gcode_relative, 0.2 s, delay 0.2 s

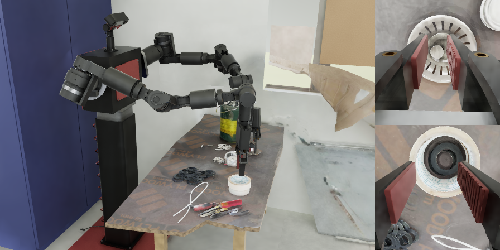R 634 -189 100, -4 11 -99, 40 -91 -11, 45. L 613 190 35, 11 -4 -99, -99 11 -12, 21. Camera 939 -1676 849, -32 88 -34, 94 34 0

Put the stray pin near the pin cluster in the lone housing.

T1 G91 G1 X0.0 Y0.0 Z0.0 A0.0 B0.0 C0.0 S45.8
T2 G91 G1 X0.0 Y0.2 Z10.8 A0.0 B0.0 C0.0 S21.1
